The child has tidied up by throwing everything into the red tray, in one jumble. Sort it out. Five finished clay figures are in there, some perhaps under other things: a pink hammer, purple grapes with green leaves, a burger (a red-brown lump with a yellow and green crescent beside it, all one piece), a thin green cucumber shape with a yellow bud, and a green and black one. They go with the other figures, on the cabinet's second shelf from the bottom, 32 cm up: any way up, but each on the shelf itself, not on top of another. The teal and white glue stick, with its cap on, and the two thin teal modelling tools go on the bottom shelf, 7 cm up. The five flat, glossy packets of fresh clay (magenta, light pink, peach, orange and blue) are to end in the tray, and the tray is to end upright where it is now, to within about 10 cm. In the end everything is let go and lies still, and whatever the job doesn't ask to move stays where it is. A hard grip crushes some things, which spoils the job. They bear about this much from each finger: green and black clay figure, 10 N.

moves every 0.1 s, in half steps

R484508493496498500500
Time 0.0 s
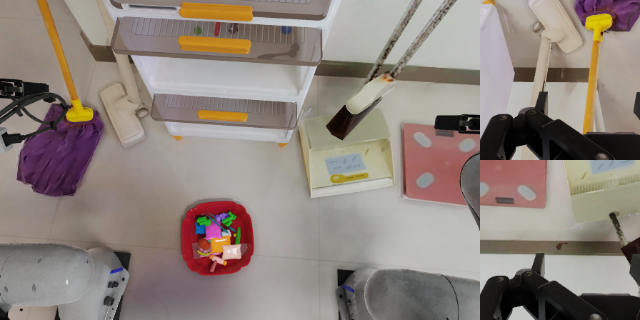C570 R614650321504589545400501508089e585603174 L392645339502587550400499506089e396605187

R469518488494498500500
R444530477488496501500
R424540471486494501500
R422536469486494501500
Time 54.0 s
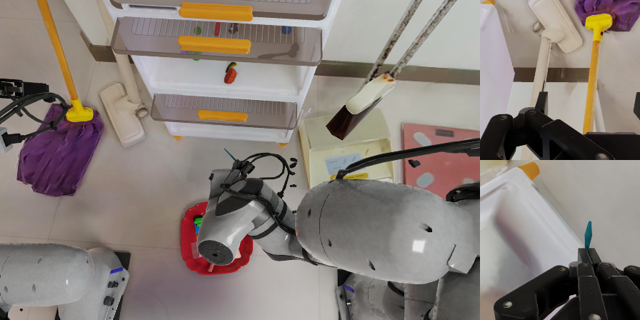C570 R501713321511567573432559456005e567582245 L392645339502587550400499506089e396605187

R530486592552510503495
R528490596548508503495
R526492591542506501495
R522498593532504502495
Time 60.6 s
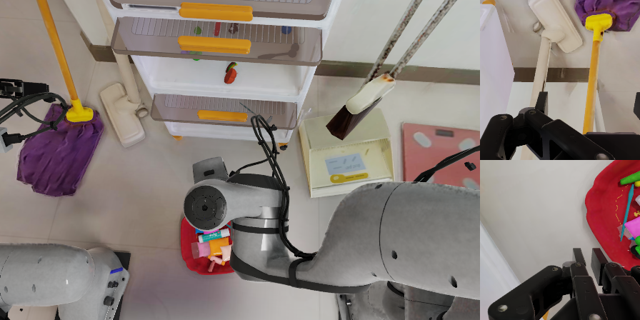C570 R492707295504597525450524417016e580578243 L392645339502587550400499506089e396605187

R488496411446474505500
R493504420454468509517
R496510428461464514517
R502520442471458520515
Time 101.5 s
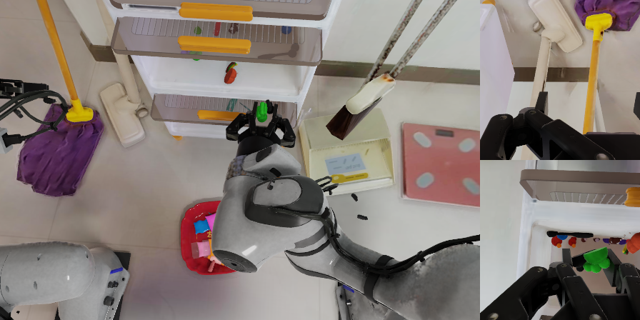C570 R516652333518535592402505517038e597579218 L392645339502586550400499507088e402605187

R491506579505496512500
R490512593503494510500
R483514581502494508500
R479518587500494508500
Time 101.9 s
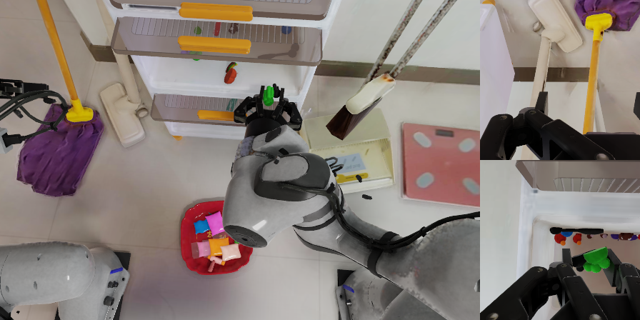C570 R520652343517534593402503517038e595578221 L392645339502586550400499507088e402605187

R475518586500494508500
R473518586498494508500
R472518570498494508500
R472520562498494506500
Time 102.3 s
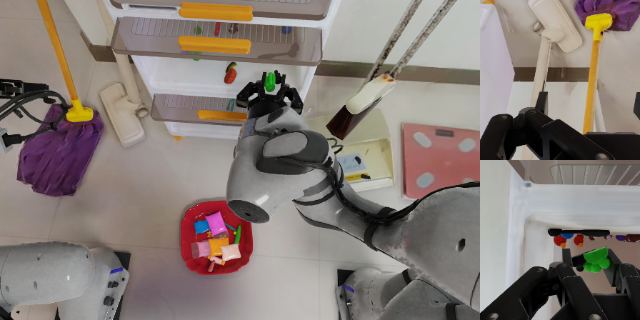C570 R521654352518534593402503518038e592577227 L392645339502586550400499507088e402605187

R471520554498494506500
R471520550500492506500
R473518548500492508500
R475520544500494508500
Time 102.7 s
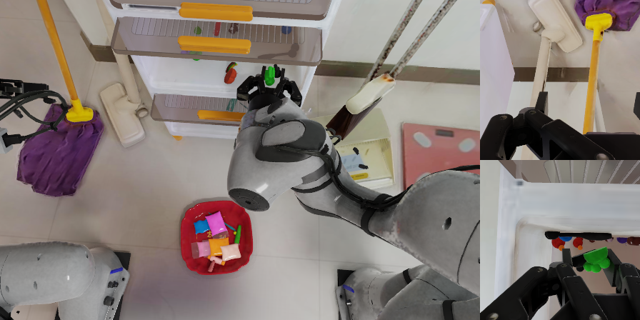C570 R521655357517533593402503517038e590577230 L392645339502586550400499507088e402605187

R474520540498494508500
R472520536498494506500
R472518536498494506500
R474518536500494506500
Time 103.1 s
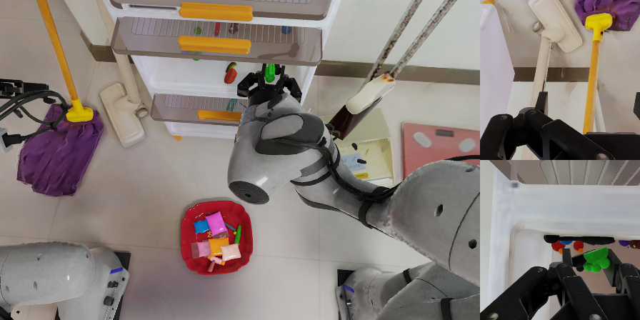C570 R521656360518534592402503518038e588577233 L392645339502586550400499507088e402605187

R474516532500492506500
R474514526500492506500
R473512522498494506511
R473510518498494508511
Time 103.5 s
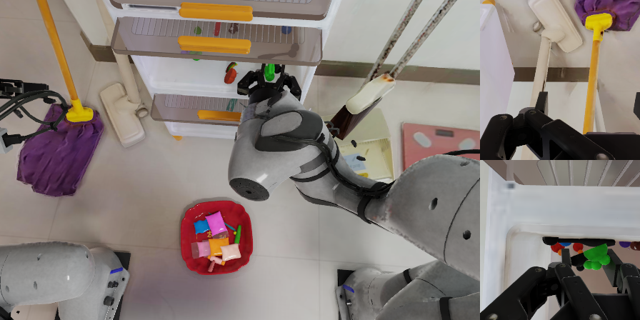C570 R521657361517534593402503517045e587577234 L392645339502586550400499507088e402605187

R473510518498494508509
R475512516498494506500
R479510515500494504500
R485508511
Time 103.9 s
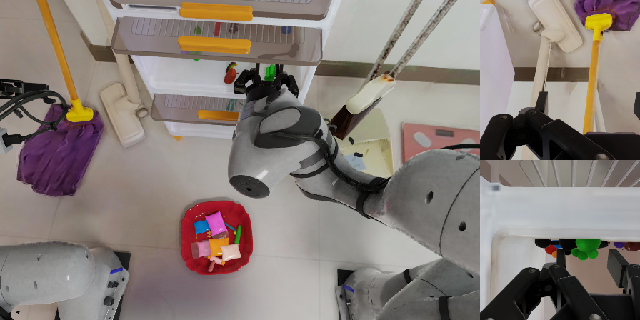C570 R519658363515534593401501515049e587577236 L392645339502586550400499507088e402605187

R490506507
R496502500
hold
R500496496
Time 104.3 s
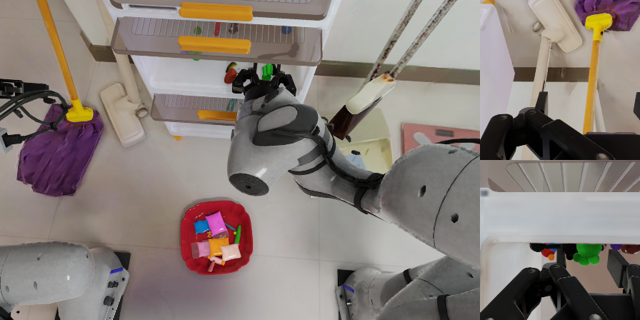C570 R518659364514534593401500514049e586577237 L392645339502586550400499507088e402605187

R502496496
R502496496
R502496496
R502496496
R502496496
R502496496
R502496496
R504498496
R504500498
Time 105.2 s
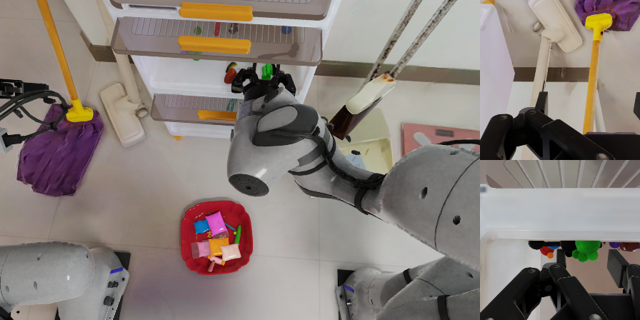C570 R518658364513534593401500514049e586577237 L392645339502586550400499507088e402605187

R504502498
R504504498
R504502498
hold
hold
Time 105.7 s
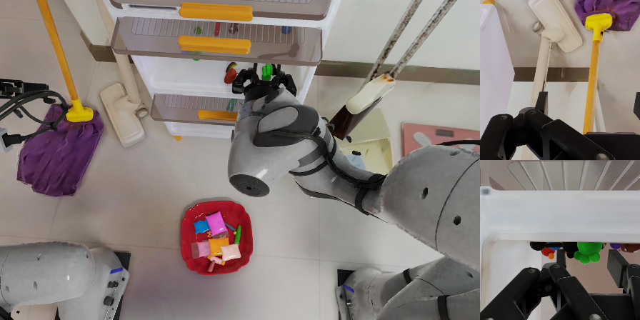C570 R518658364513534593401500514049e586577236 L392645339502586550400499507088e402605187

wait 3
R499484488
R497468476
R493460448
R493458424
R498468428
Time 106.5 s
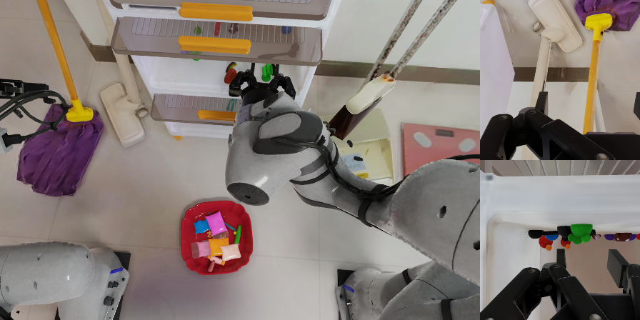C570 R516653358512534593401499513049e589577232 L392645339502586550400499507088e402605187

R499478418
R501490412
R498496404
R499498422
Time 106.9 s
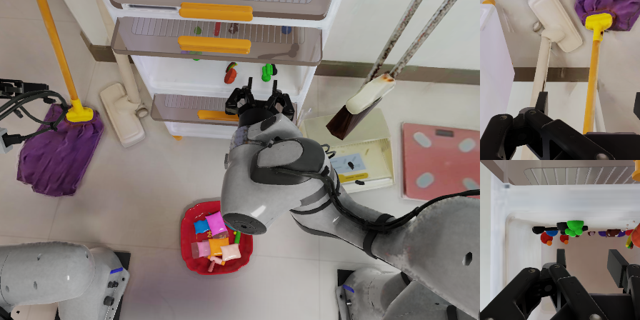C570 R514652346512534593401499513049e594578225 L392645339502586550400499507088e402605187

R497502420496504496500
R497508418492504498500
R494514408490504499500
R495512424492502497500
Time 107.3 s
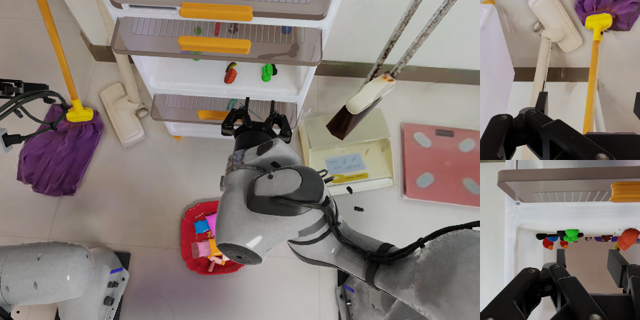C570 R512653334512537592401498514049e598578220 L392645339502586550400499507088e402605187

R495522424486502497480
R493534426480504499480
R489546421474504500482
R490536434478504499492
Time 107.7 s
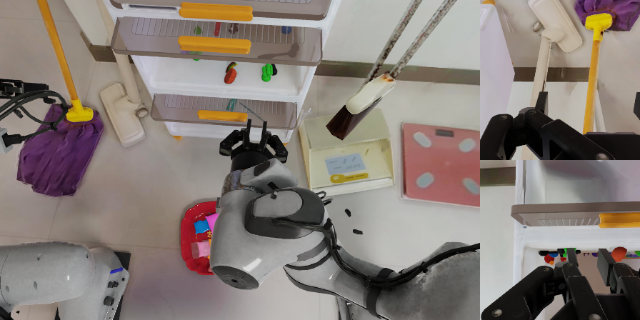C570 R511658323512546588401498514029e601579218 L392645339502586550400499507088e402605187

R490546438474502498500
R490556440468502500500
R488562441466502500500
R482570441462502502500
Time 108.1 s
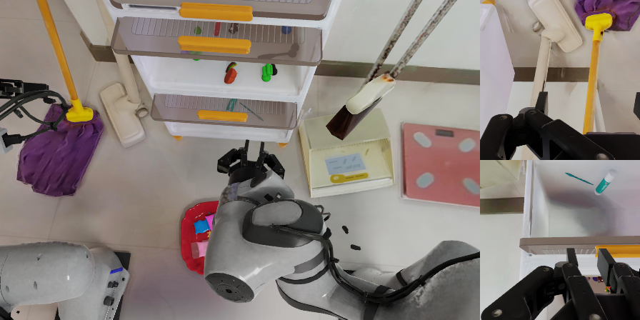C570 R510666314513557581401499516029e602579219 L392645339502586550400499507088e402605187

R478578441458502503500
R477576449458500503500
R473580450456500503500
R473584448456500503500
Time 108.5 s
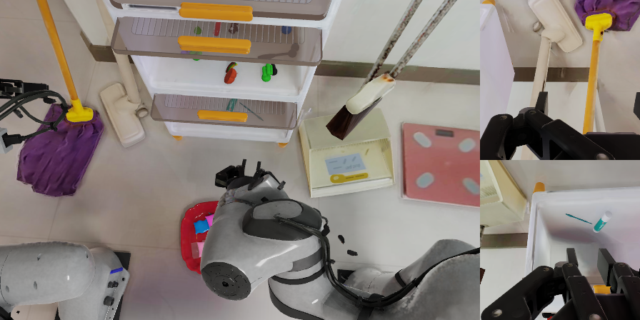C570 R508676306512572568401500517029e601578222 L392645339502586550400499507088e402605187

R473578450458502503500
R471580448458502505500
R471582446456502505500
R471576450460500504500
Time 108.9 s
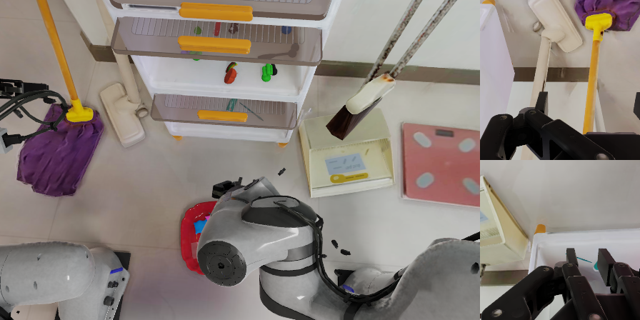C570 R506687298511584553402501518029e598578226 L392645339502586550400499507088e402605187

R471580450458500505500
R471582446456502505500
R473576450458502505500
R471578450458502505500
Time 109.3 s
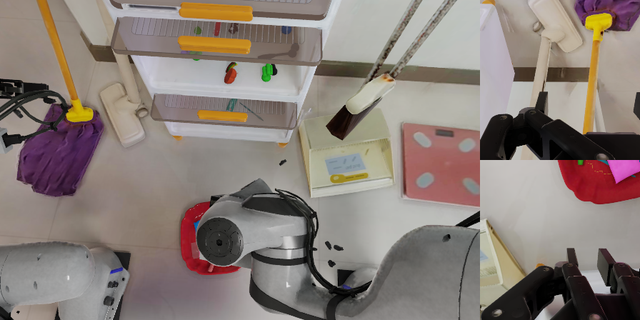C570 R504698291510593535402503519029e593577231 L392645339502586550400499507088e402605187

R471580448458502505500
R471578450460502504500
R473576456468502504500
R476570465476500503500
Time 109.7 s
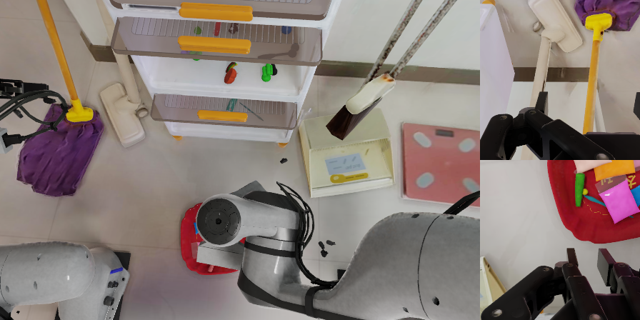C570 R501708283508598519402505519029e587577235 L392645339502586550400499507088e402605187

R480564471480500501500
R483554477484500501500
R483544481486502503500
R483532489490502503500
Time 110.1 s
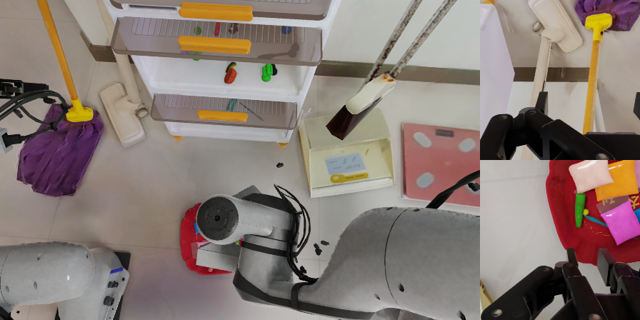C570 R501715280508599513402506519029e582578238 L392645339502586550400499507088e402605187

R485528491492502502500
R488524493494500502500
R488526493494500502500
R488526493
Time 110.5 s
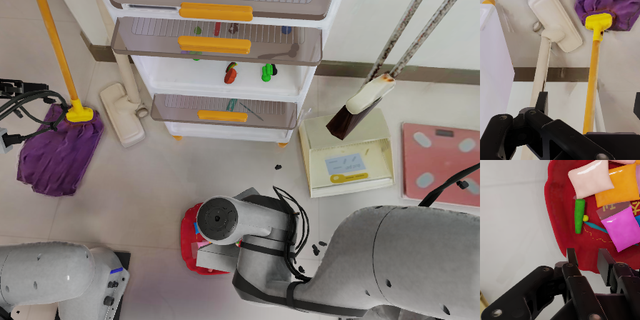C570 R500718279508599511402506518029e580578239 L392645339502586550400499507088e402605187

R488526493
R488524495
R488518495
R490514497
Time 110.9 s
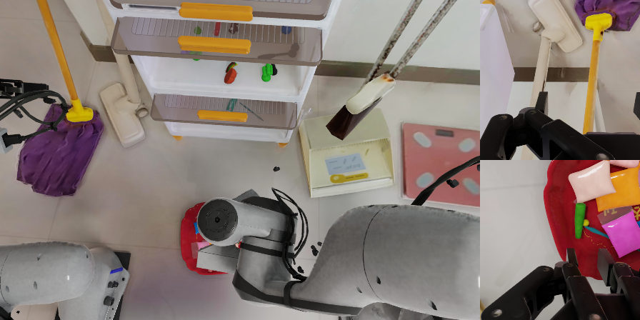C570 R500721278508599511402506518029e578578240 L392645339502586550400499507088e402605187

R490510499
R490508499
R490506499
R490506499
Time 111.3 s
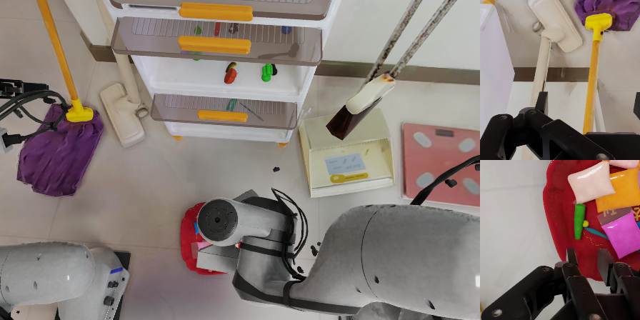C570 R500721278508599510402506518029e577578240 L392645339502586550400499507088e402605187

R490506499
R492504500
R494502500
R494500502
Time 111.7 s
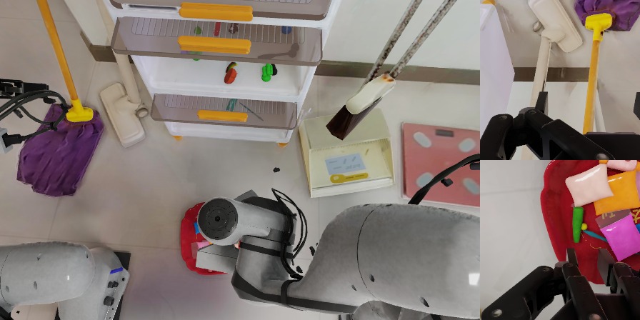C570 R499722278507599509402505519029e576579241 L392645339502586550400499507088e402605187

R494498502
R496498502
hold
hold
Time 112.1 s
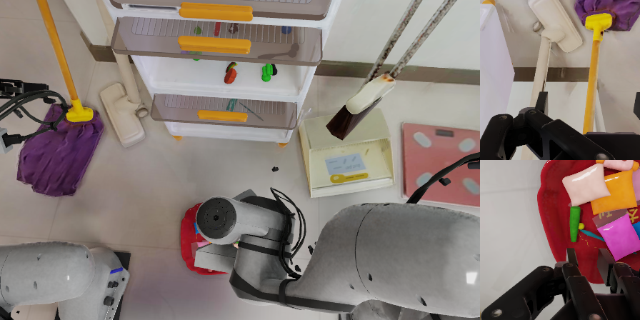C570 R498722278507599509402505519029e576579241 L392645339502586550400499507088e402605187

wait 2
R502520494496502498500
R501538486494502498500
R499562480492502498500
R497576476490500499500
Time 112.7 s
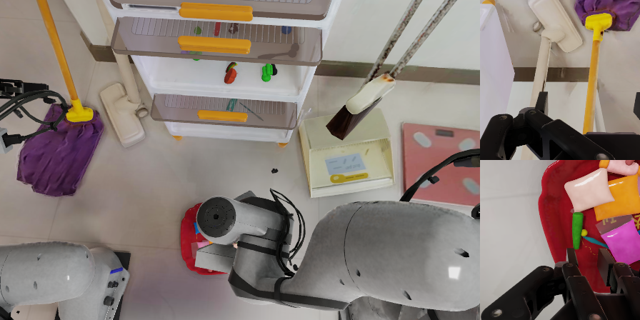C570 R499726276508599506402506519029e572580242 L392645339502586550400499507088e402605187

R497578482492500498500
R497572488
R496560494
R496550498
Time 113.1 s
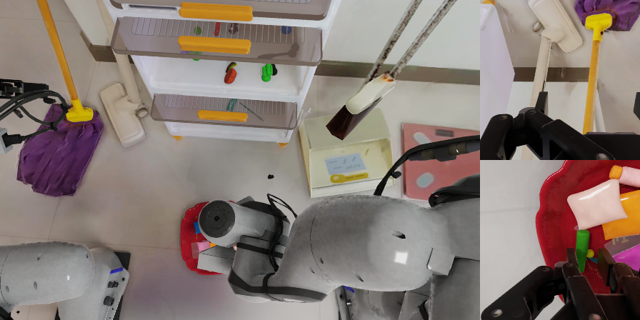C570 R499736274509600503402508519029e564583246 L392645339502586550400499507088e402605187

R496536502
R496526504
R496516506
R498512506
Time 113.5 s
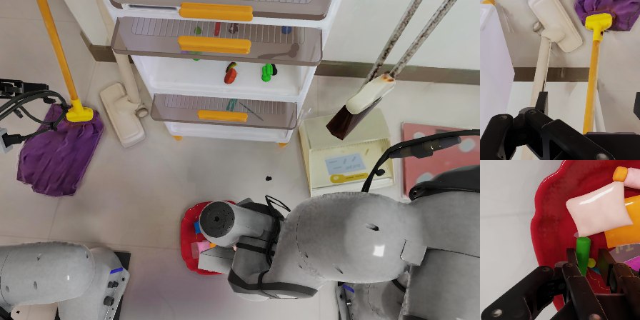C570 R499741274509600502402508519029e560585248 L392645339502586550400499507088e402605187

R498506506
R498504504
R498502504
R498500504
R500500504
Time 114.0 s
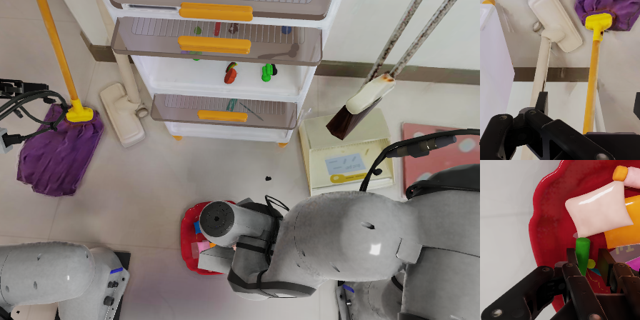C570 R499741274509600502402508519029e560585248 L392645339502586550400499507088e402605187

R500500504
R500500504504500502471
R502500502502502502471
R502502500502502502473
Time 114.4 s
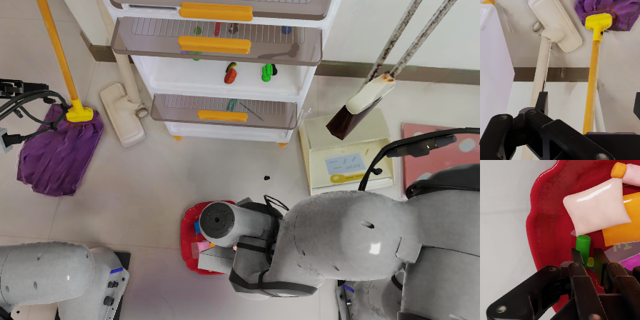C570 R499741275508600504402507518019e560585249 L392645339502586550400499507088e402605187

R504502498500502500481
R504502498500502500481
R504500498500502500481
R504500498
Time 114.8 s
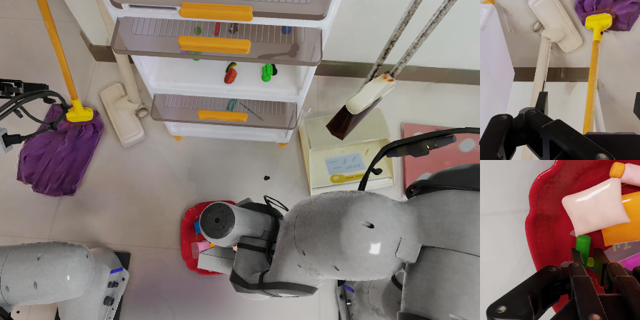C570 R498741275508600504402507519019e560585249 L392645339502586550400499507088e402605187

R504500498
R504500498
R504500498
R504486498
R504470498
R504450498
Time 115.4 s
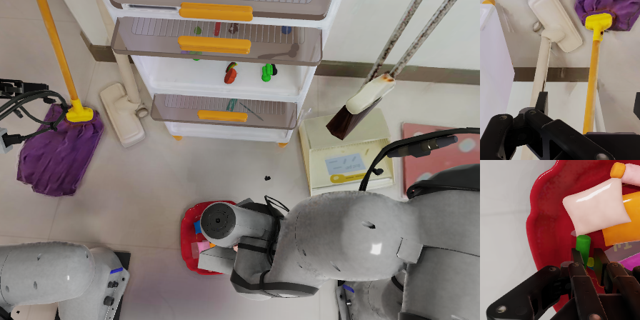C570 R499741275508600504402507520019e561584248 L392645339502586550400499507088e402605187

R504430498
R502402498
R502382496
R504386496
